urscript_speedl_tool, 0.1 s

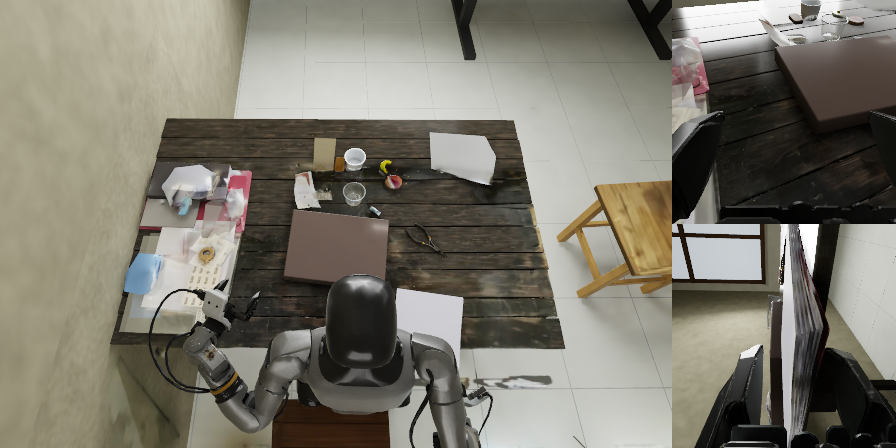R 287 1080 170, -8 4 100, 1 100 -4, 36. L -224 939 313, 38 28 88, 92 -4 -39, 82. Camera 1091, 1 89 46, 100 -1 0

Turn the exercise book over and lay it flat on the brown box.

speedl(in_tool([0.000, 0.001, 0.015, 0.06, -0.02, 0.01]), a=5) # right
rq_move(143) # right
speedl(in_tool([0.000, 0.000, 0.000, 0.00, 0.00, 0.00]), a=5) # left
rq_move(0) # left
